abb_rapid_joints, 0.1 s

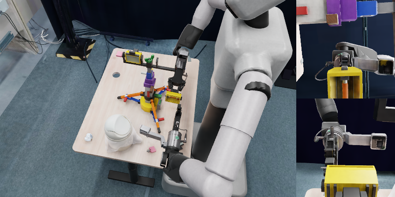R joints 40 56 -107 -88 44 -55 24, 223 -37 216, 5 100 -2, 100 -4 3, 22. L joints -33 61 97 -92 -105 19 -59, 190 58 214, -2 -100 0, -3 0 100, 13. Camera 214 696 1121, 11 -59 -80, -98 -19 0
T_ROB_R: MoveAbsJ [40.4,56.4,-107.5,-88.2,43.6,-55.2,24.1], vmax, fine, tool0;
T_ROB_R: g_MoveTo 21.9;
T_ROB_L: MoveAbsJ [-32.5,61.0,97.3,-91.9,-105.0,19.1,-58.6], vmax, fine, tool0;
T_ROB_L: g_MoveTo 13.3;

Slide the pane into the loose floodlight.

T_ROB_R: g_MoveTo 10.0;
T_ROB_L: MoveAbsJ [-31.7,61.8,97.8,-92.5,-104.4,18.4,-59.1], vmax, fine, tool0;
T_ROB_L: g_MoveTo 13.0;
